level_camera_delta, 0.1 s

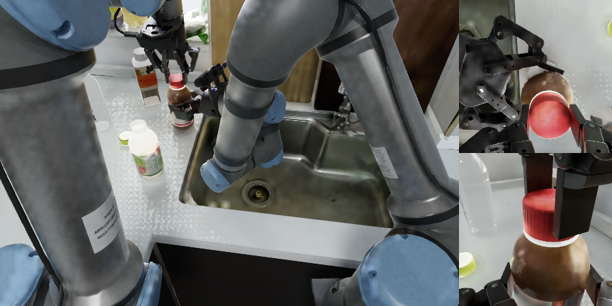R -145 555 712, -79 34 52, 55 0 84, 67. L -144 482 711, 0 100 -1, -99 0 17, 41. Camera 840, -1 74 68, 100 1 0

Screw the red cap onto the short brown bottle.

R501502500500500500461 L500500500500513500459
